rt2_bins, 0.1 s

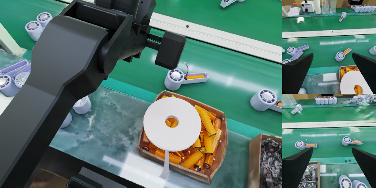R 353 -311 279, 75 0 -66, -1 -100 -2, 86. L 354 300 288, 77 -4 -64, -4 -100 1, 86. Camera 58 190 614, 43 18 -88, 38 -92 0

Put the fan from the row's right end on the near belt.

0 128 128 128 128 128 128 0 128 132 125 129 130 130 0
